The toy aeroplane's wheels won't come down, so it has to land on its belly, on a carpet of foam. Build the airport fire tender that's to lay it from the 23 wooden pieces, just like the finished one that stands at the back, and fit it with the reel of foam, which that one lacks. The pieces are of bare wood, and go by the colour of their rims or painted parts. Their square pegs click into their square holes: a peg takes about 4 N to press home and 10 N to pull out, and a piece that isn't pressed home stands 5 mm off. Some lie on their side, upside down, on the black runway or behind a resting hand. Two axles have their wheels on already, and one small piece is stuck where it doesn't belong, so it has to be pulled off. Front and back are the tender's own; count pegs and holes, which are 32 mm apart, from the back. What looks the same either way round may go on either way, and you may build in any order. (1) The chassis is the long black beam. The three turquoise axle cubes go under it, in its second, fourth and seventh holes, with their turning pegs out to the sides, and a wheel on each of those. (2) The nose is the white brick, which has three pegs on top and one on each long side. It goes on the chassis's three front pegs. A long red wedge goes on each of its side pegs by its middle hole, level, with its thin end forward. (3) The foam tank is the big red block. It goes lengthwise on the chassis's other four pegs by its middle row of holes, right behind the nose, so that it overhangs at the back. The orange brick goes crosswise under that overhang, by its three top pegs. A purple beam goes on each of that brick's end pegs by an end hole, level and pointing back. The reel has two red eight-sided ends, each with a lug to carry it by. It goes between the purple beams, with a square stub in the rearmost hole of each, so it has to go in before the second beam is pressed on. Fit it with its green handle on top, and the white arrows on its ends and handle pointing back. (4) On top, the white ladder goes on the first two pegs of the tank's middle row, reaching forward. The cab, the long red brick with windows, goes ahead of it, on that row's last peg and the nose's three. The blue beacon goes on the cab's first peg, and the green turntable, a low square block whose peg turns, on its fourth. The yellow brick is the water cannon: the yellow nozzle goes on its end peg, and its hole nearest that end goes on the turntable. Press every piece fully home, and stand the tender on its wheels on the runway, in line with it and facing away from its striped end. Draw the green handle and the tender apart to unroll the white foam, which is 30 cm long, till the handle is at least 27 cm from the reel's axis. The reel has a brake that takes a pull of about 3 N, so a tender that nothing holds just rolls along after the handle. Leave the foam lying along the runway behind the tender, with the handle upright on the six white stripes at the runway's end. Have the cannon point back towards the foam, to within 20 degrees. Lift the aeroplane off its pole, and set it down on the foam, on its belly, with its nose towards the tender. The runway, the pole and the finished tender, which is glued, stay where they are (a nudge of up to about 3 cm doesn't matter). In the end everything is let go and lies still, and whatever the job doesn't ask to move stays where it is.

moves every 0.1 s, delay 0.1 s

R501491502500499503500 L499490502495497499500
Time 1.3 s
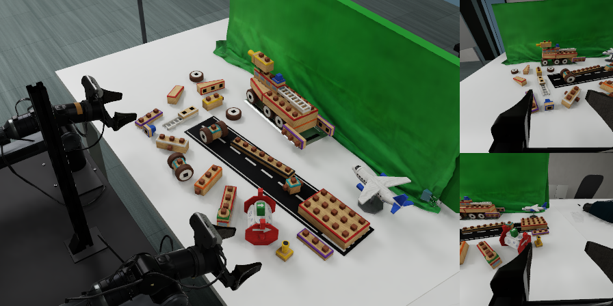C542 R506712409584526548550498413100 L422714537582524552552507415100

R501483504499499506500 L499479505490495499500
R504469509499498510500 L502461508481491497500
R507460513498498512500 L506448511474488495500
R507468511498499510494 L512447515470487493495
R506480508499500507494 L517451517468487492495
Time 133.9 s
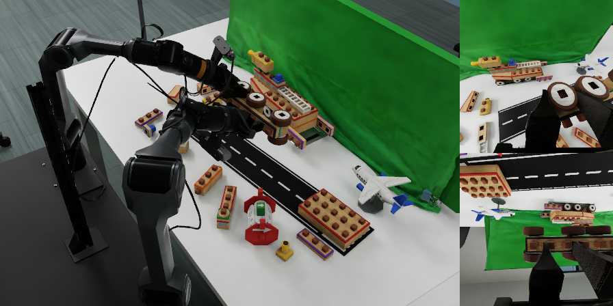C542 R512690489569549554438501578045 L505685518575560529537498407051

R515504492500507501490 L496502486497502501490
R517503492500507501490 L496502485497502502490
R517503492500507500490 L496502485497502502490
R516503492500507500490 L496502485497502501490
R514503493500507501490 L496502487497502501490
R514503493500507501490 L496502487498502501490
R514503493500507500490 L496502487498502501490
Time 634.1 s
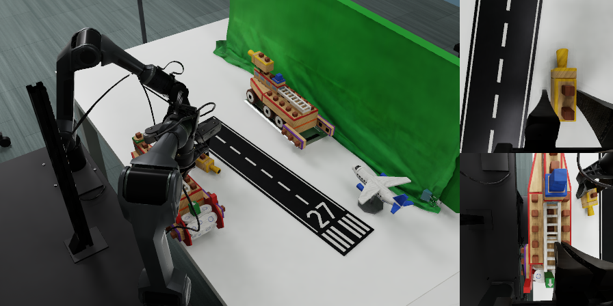C542 R465714463487597519582499558005 L474746511525594479435500424052

R501501504
R500501505502502501497
R499502505
R499503505
R499503505
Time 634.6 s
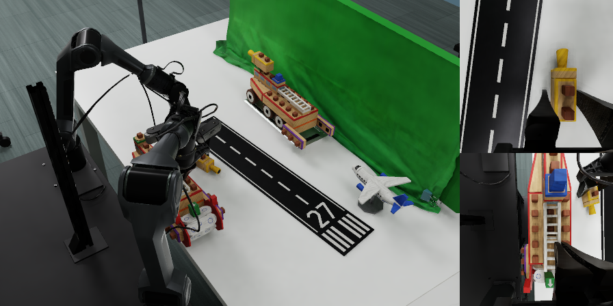C542 R465714463486597519582501557005 L474746511525594479435500424052

R501502504
R501501504
R501501503
R502501503
R502501503
R502501503
R502500503
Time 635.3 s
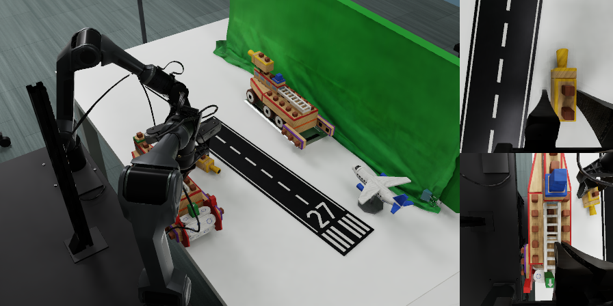C542 R465715463486597519582501557005 L474746511525594479435500424052

R502500502
R502500502
hold
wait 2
R501494499496501502497
R501489497492502504497
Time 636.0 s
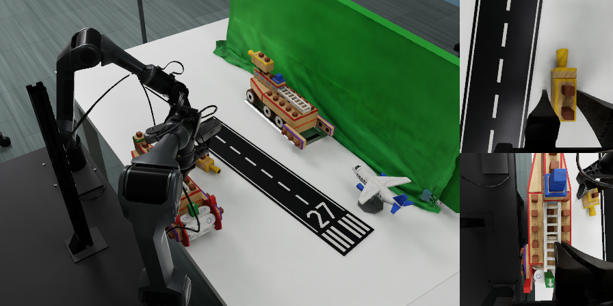C542 R464715464486597519582501557005 L474746511525594479435500424052

R500492497492502504497
R497497497495502504497
R495500498497501503497
R494502498498501503497
R494502498498500502497
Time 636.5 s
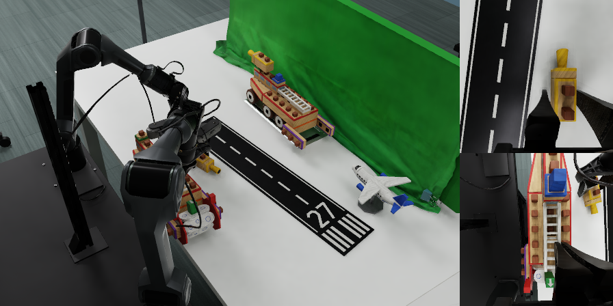C542 R465713464484598515584506554005 L474746511525594479435500424052

R495502498
R495502497
R496502497
R496501497
R497501496
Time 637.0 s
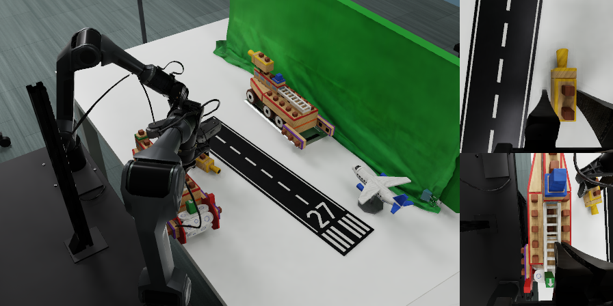C542 R464714465483597515584507554005 L474746511525594479435500424052

R497501496
R497501496
R497501496
R498501497
R498501498
R499500498
R499500498
R499500498
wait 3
R504500500502496499497
R508500501504493498497
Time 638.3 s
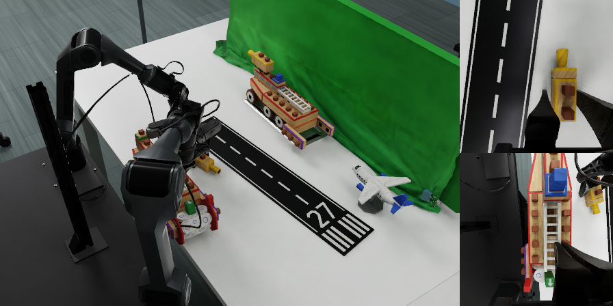C542 R464714465483597514584507553005 L474746511525594479435500424052

R510501502505492498497
R512502503506492498497
R512503504506493499497
R512503505505494499497
R512502501504497500497
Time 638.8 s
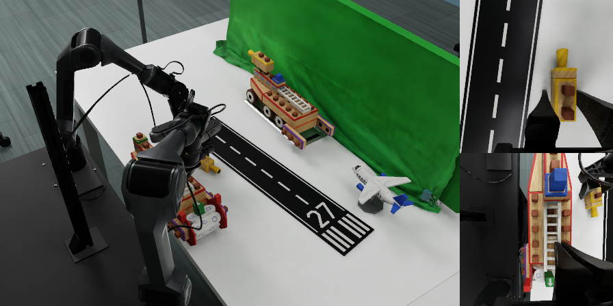C542 R467715464482597516578505562005 L474746511525594479435500424052

R511502498504498500497
R511502495504500500497
R511502493504500499497
R512501491503501499497
R512501491503501499497
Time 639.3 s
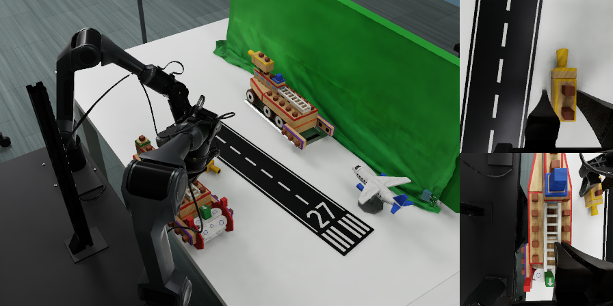C542 R471717462479596517576505565005 L474746511525594479435500424052

R512502492503501499497
R511502493504501499497
R508501496504501499497
R507502498504501499497
R506503499504501500497
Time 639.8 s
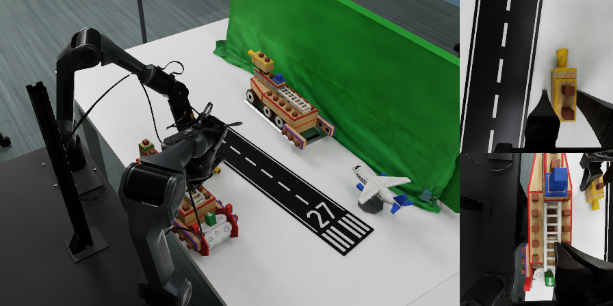C542 R474718459478596519576505565005 L474746511525594479435500424052

R506505499504501500497
R506506498504501500497
R505504499504502499497
R505501500503502498497
R505501500502502498497
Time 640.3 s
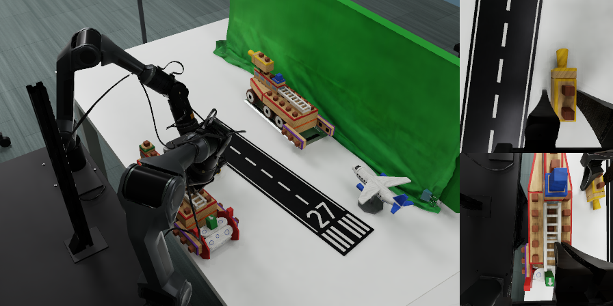C542 R474719458476595521576505565005 L474746511525594479435500424052

R505501501
R505501500
R505501500
R504501501
R503501502
R503501502
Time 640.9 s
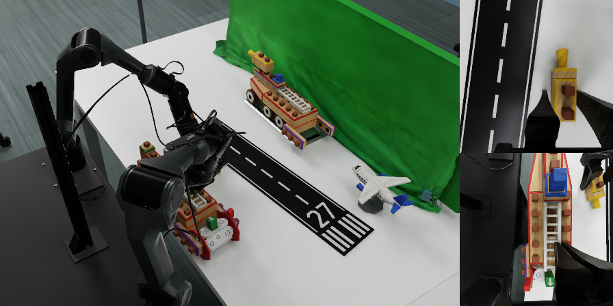C542 R474719457476595522576504565005 L474746511525594479435500424052

R503501502
R503501502
R502501502
R502501502
R502501502
R502501502
R502500502
R502500502
R502500502
R502500501
R502500501
R502500501
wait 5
R501500501500500500514
R501500501500500500510
R500501500500500500505
R496501497
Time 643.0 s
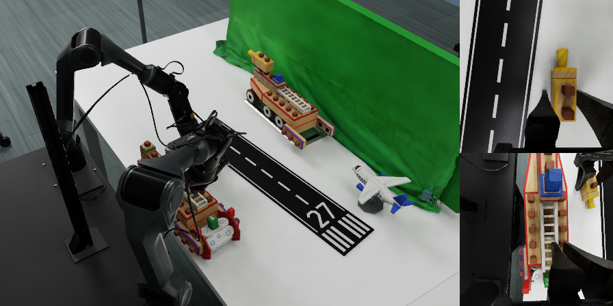C542 R476719459478595525577501563015 L474746511526594479435500424052

R496501496498498501500
R496501497498498501500
R496501497
R496501497
R497501497
R498501498
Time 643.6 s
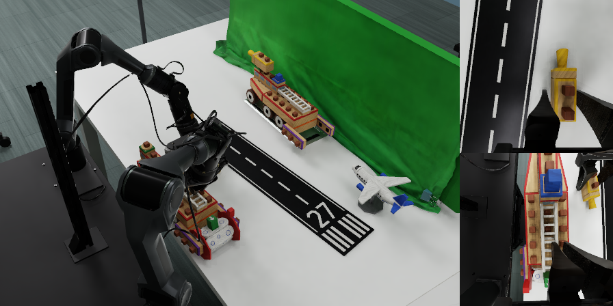C542 R475719458478595524577502564015 L474746511526594479435500424052

hold
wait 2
R499490499 L497489503
R498480499 L493477505
R501478516501498502506 L487465509495488502500
R502481531502496503506 L482458513491475504500
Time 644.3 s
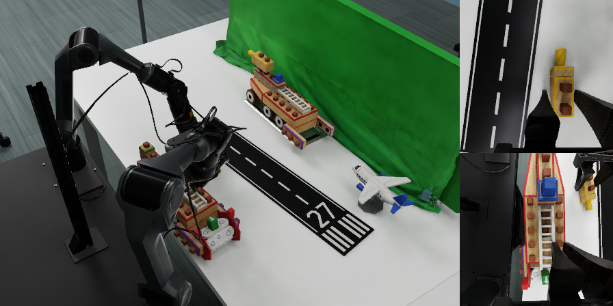C542 R476716460478595524577501564016 L473743512526594478436500423052

R504498550503493505514 L480464513485460505500
R503512563504491506511 L479473512481451507500
R503525569505491507516 L478481509478447508500
R502531570506491507512 L478484506476446508500
R503535567508493506515 L479484504475446508500
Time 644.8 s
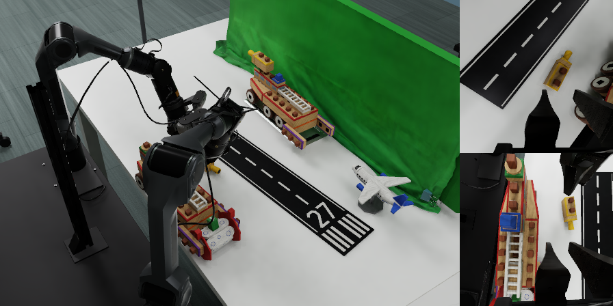C542 R480719483471592526571502571038 L465731518533591476491478403052

R502537563508493505510 L480484504474447507500
R500533550507494504509 L481485504473447507500
R498527539505495503506 L481485503472448507500
R497514522503497503500 L481486502471448507500
R496504511502499502500 L482487501470449507500
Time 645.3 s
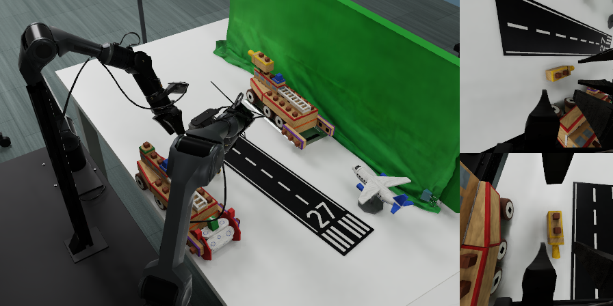C542 R481735506463588531565500576055 L457725521545585474565449444052

R496498504 L483488501469449506500
R496497502 L483488500469450505500
R496497501 L484489500468450505500
R496497501 L485490500467451505500
R497498501 L486490500466452504500
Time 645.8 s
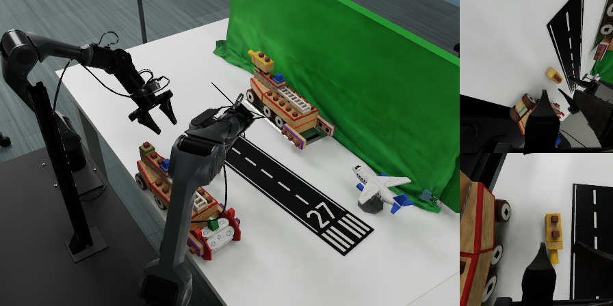C542 R481735506463587531565500576055 L451721522556579476583446516052

R498498500 L486491500465452503500
L486492499464453502500
L486493499463454501500
L488494498463456500500
L489494498463458500500
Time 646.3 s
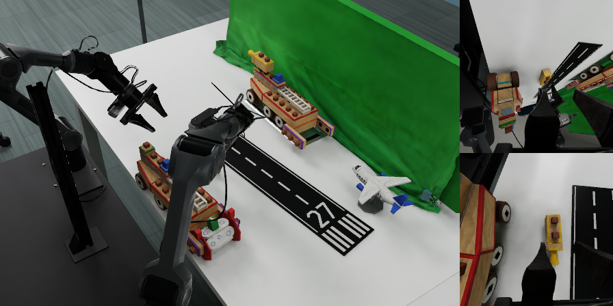C542 R480735507462587532565500576055 L445719523568571484547474585052

L491495498469466499500
L493496498474473499500
L496498497484484499500
L498498496492493499500
L499498497497498500500
